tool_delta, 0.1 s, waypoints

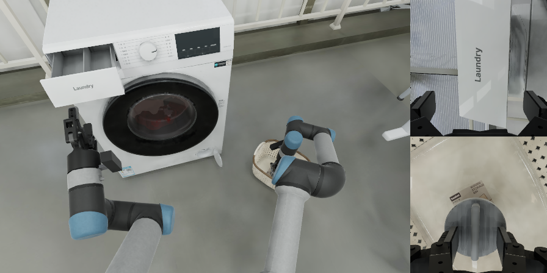R 410 1183 617, 0 100 0, 92 0 38, 39. L -333 490 405, -26 -20 94, -6 98 20, 85. Camera 1273, 0 82 58, 100 0 0

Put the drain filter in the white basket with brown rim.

R501500486500500500499 L500500500500500500501
